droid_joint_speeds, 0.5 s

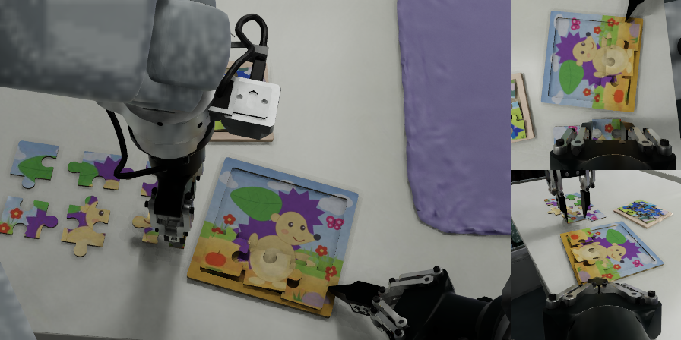R joints -35 34 -41 121 48 -22 12, 376 -2 13, 50 65 -57, 80 -60 0, 0. L joints -58 -66 122 -100 -58 20 34, 443 150 28, -1 -8 -100, -98 21 -1, 39. Camera 6 195 851, 52 -13 -85, -7 -99 11

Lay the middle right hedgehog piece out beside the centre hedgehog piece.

[0.00, 0.00, 0.00, 0.00, 0.00, 0.00, 0.00, 1.00, 0.03, 0.03, 0.04, 0.02, 0.04, -0.04, -0.02, 0.64]
